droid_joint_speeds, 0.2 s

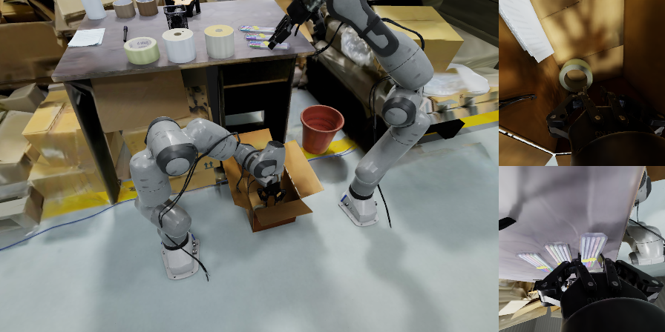R joints 30 -10 12 -67 17 92 -20, 333 -57 774, 23 57 -79, -92 38 1, 42. L joints -51 5 -29 -136 -13 132 128, 37 8 128, -23 9 -97, -30 -95 -1, 36. Camera -572 286 1195, 62 -18 -76, -27 -96 0

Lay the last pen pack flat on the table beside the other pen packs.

[0.00, 0.00, 0.00, 0.01, -0.01, -0.01, -0.02, 0.34, 0.01, 0.27, -0.04, -0.09, 0.08, 0.35, 0.13, 0.59]
